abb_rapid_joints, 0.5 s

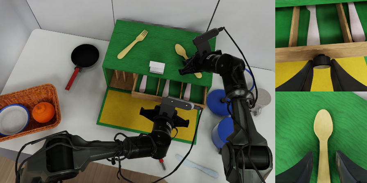R joints 12 116 -107 24 50 -41, 523 -141 230, 50 42 -76, 65 -76 0, 34. L joints -65 120 -91 61 55 -93, 346 -86 177, 77 -5 -63, -8 -100 -2, 25. Camera 12 -48 990, 42 8 -91, 20 -98 0
T_ROB_R: MoveAbsJ [11.6,116.1,-106.7,24.0,50.0,-40.9], vmax, fine, tool0;
T_ROB_R: g_MoveTo 34.5;
T_ROB_L: MoveAbsJ [-65.1,120.3,-91.4,61.2,55.4,-92.8], vmax, fine, tool0;
T_ROB_L: g_MoveTo 24.5;

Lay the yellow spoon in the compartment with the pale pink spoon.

T_ROB_R: MoveAbsJ [11.8,116.5,-106.4,24.5,49.3,-41.1], vmax, fine, tool0;
T_ROB_R: g_MoveTo 3.3;
T_ROB_L: MoveAbsJ [-72.7,115.2,-87.9,49.9,61.5,-91.7], vmax, fine, tool0;
T_ROB_L: g_MoveTo 13.7;
